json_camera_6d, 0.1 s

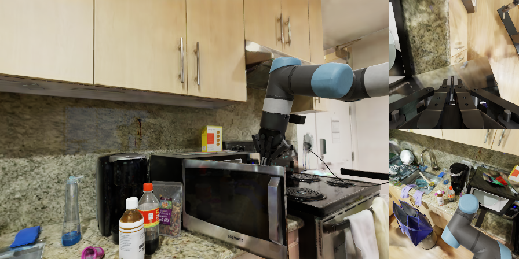R 216 102 598, -12 97 19, 50 23 -83, 1. Camera 296, -2 -100 5
{"arm": {"position": [0.216, 0.102, 0.598], "rotation": [0.855, 0.005, 0.518, 0.503, 0.228, -0.833], "gripper": 0.001}}

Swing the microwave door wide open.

{"arm": {"position": [0.212, 0.102, 0.585], "rotation": [0.855, 0.006, 0.518, 0.503, 0.227, -0.834], "gripper": 0.000}}
